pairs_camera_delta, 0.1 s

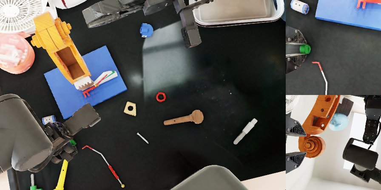R -104 -152 631, -93 36 -7, 8 0 -100, 34. L -208 141 897, 0 18 98, 62 77 -14, 22. Camera 928, 0 -18 -98

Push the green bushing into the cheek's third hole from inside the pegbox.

R: position x=+0 y=+0 z=+0 grip=+1 | L: position x=+2 y=+0 z=-9 rotation rx=-0.1 ry=+0.1 rz=-0.1 grip=-22
